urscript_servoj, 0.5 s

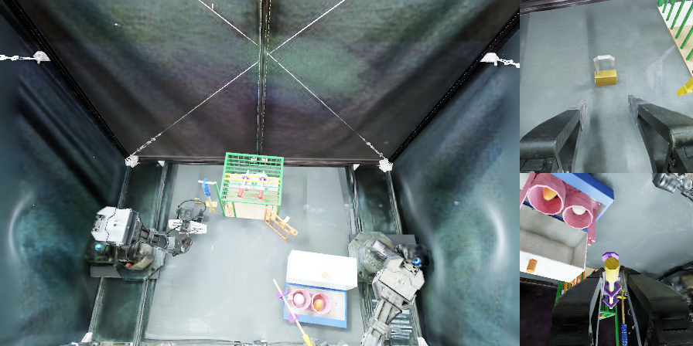R joints 54 23 -36 -25 112 -73, -288 -151 275, 38 20 -90, -50 87 -2, 13. L joints -2 7 66 85 59 -160, 179 269 34, 86 -11 -50, -13 -99 -1, 43. Camera -216 10 1234, 44 -1 -90, 1 -100 2
servoj([0.9382, 0.3928, -0.6245, -0.4306, 1.9611, -1.2745]) # right
rq_move(200) # right
servoj([-0.0382, 0.1300, 1.1476, 1.4809, 1.0353, -2.7986]) # left
rq_move(74) # left

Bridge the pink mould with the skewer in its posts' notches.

servoj([1.0545, 0.1692, -0.2168, -0.4228, 1.7472, -1.2668]) # right
rq_move(255) # right
servoj([0.1080, 0.1979, 1.1414, 1.6478, 1.0021, -2.8732]) # left
rq_move(70) # left
